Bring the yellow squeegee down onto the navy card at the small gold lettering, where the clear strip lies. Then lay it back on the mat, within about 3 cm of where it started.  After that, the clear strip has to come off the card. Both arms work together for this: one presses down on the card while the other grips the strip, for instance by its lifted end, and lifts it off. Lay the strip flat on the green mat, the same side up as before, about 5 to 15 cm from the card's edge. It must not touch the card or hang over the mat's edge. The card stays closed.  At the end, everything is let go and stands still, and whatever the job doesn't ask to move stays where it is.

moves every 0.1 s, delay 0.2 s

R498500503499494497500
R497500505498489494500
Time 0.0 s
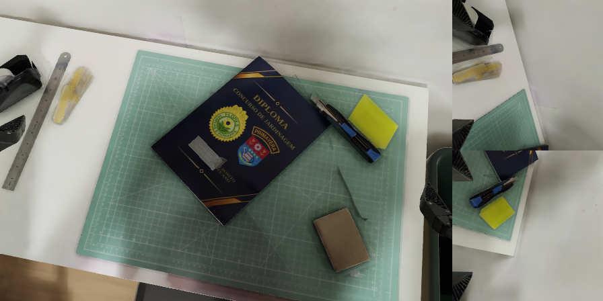C572 R596657290492557582599498511108e575646169 L410660324544558568584500445108e404643204

R496502507497482490500
R493503509497477488500
R494504509496475486500
R494504509496475486500
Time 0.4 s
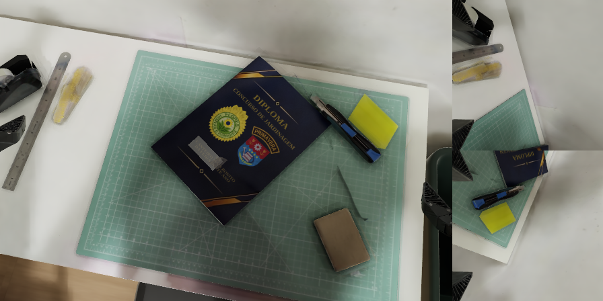C572 R594656293480561577593486535108e587640169 L410660324544558568584500445108e404643204

R496503510496476486500
R496503510496476486500
R496502511496476486500
R497502511496476486500
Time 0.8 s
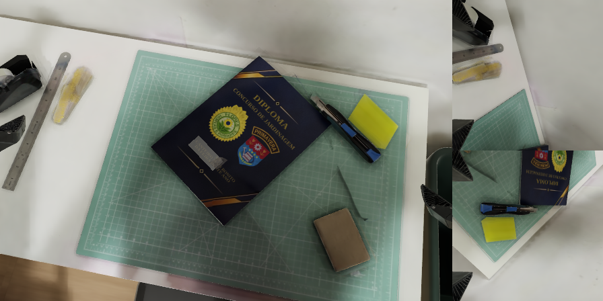C572 R591657297467570563570473566108e606628174 L410660324544558568584500445108e404643204

R497503511497476486500
R498504511497476486500
R498506509496476486500
R498507509497476486500
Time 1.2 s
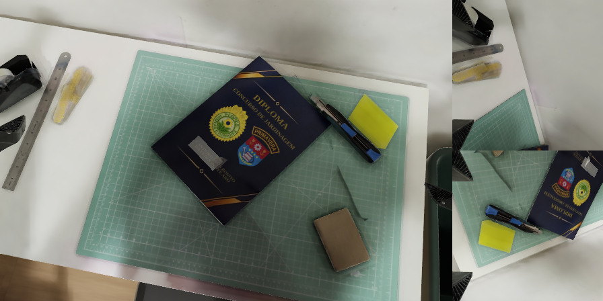C572 R589658301462580547536466587108e619615185 L410660324544558568584500445108e404643204

R498510509497475486500
R499511509496476486500
R500511510497476486500
R497510511498476487500
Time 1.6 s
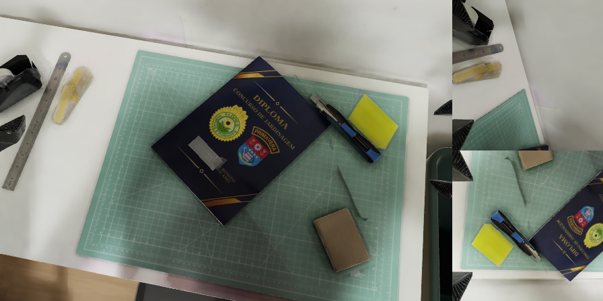C572 R588663304466590528496469595108e625607199 L410660324544558568584500445108e404643204

R495512512498476488500
R495512513498476488500
R493518516498476488500
R491523519498476488500
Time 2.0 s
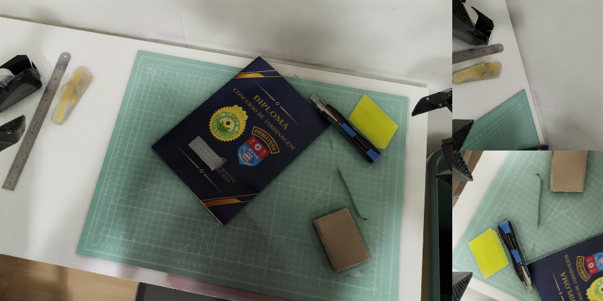C572 R587668306475596514461477589108e622612213 L410660324544558568584500445108e404643204

R487534525497476488500
R485541531497476487500e467501558
R484538528497482490500e469495551
R488530525498488493500
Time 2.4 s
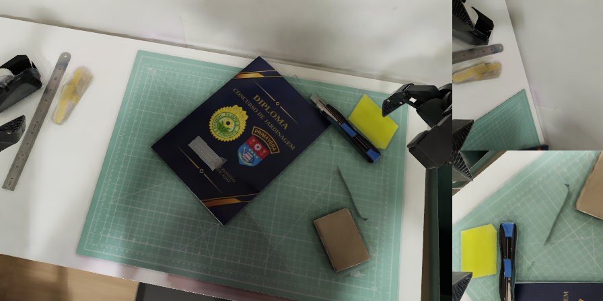C572 R583683316492600503426492567108e611617233 L410660324544558568584500445108e404643204

R493521518499492495500
R494515512499495497500
R497507506
R499502502
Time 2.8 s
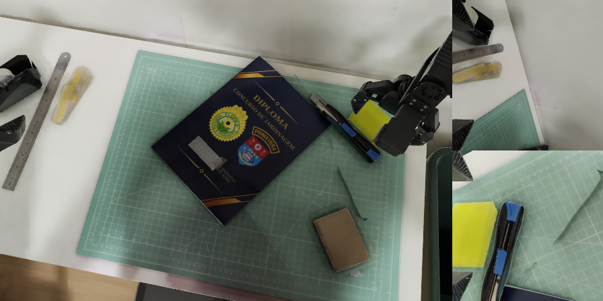C572 R579693324499600500417499556108e601616247 L410660324544558568584500445108e404643204

hold
hold
hold
hold
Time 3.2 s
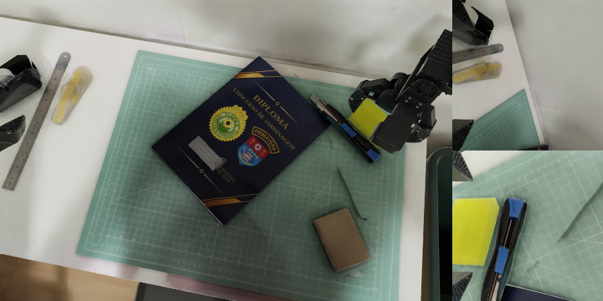C572 R579693324500600500417500556108e599615249 L410660324544558568584500445108e404643204

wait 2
R502510504
R504519509
R503518505
R501513502
R500508500
R500504500
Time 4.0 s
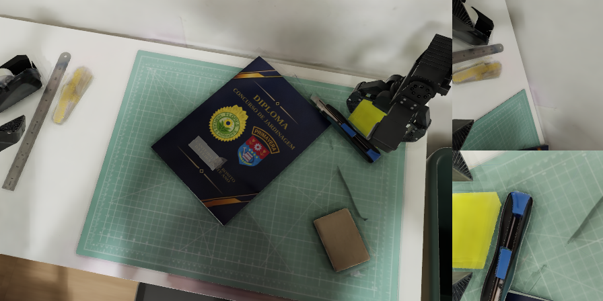C572 R580700326500600500417500556108e596615252 L410660324544558568584500445108e404643204

R500500500500500500488
R500499500500500500488
R500497500500500500477
R500497500500501500482
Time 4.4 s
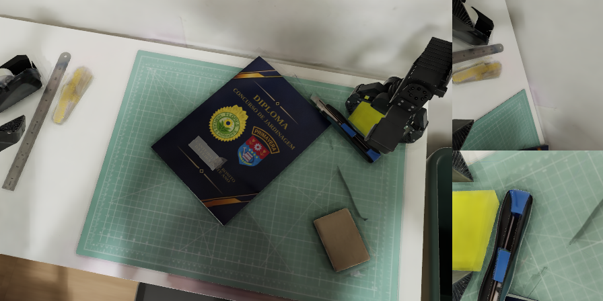C572 R580701326500600500417500556101e595615253 L410660324544558568584500445108e404643204

R500499500500501500487
R500500499500500500488
R500500499500500500488
R500500499500500500488
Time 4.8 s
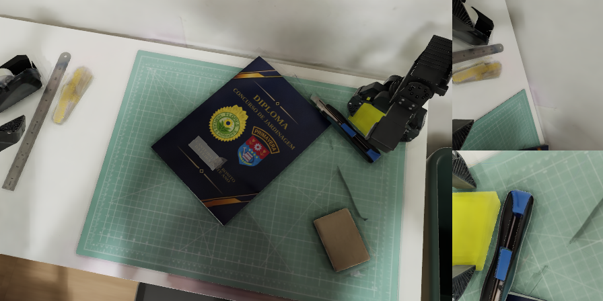C572 R580700327500600500417500556096e596615252 L410660324544558568584500445108e404643204

R500489499
R499478499
R479469498500506504490
R460464493499511507490
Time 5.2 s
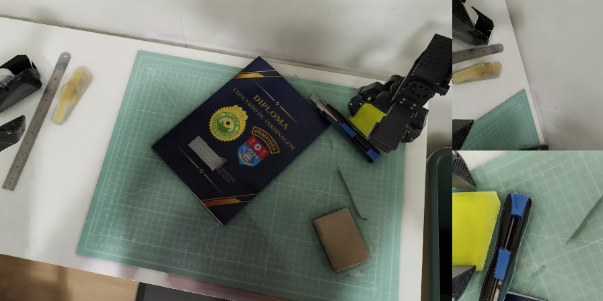C572 R580696326500600499417501556096e597616251 L410660324544558568584500445108e404643204

R443478488498514510490
R436491486498516510490
R432498483497516511490
R430497483497516512490e494517490
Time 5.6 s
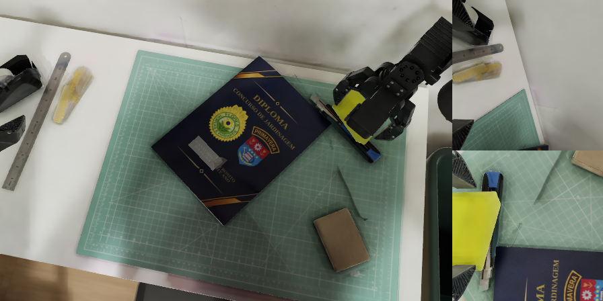C572 R560686323489599498432494573096e599621245 L410660324544558568584500445108e404643204

R432497483497516511490e492514493
R434496483497515510490
R431497483497515511490
R431496484498516511490
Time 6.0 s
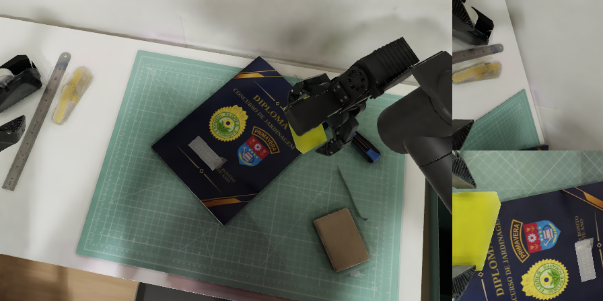C572 R533685318473596499455488588096e593629242 L410660324544558568584500445108e404643204

R431495484498517511490
R430495483497516511490e468518498
R430496482497516511490e466515499
R431495483497516511490
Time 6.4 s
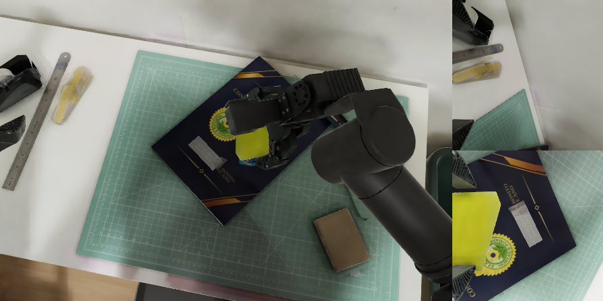C572 R509683314460592505478485596096e583637240 L410660324544558568584500445108e404643204

R443499485498512509490
R455503487498509507490
R475508492498506504490
R487511495e498501500
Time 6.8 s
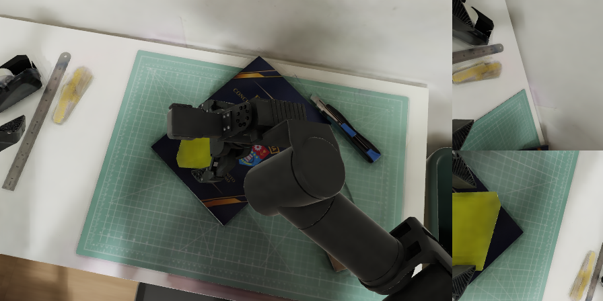C572 R485682309450586512501487599096e569643238 L410660324544558568584500445108e404643204

R498508499e505498503
R502502501
hold
hold
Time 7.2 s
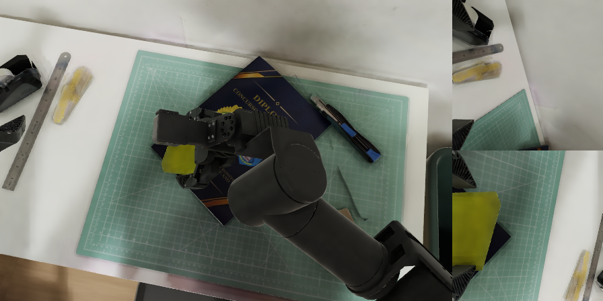C572 R479685307448585512505489599096e566644237 L410660324544558568584500445108e404643204

hold
R501502501
R501505501
R500505500
R500506499
R500506499501499500490e508497503
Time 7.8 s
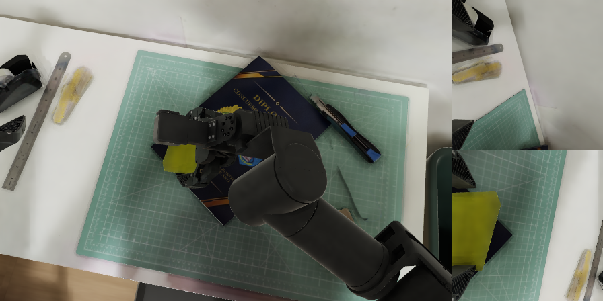C572 R480686308448585513505488599096e566644238 L410660324544558568584500445108e404643204

R500505499e509496504
R502504500
R500504500
R499505499
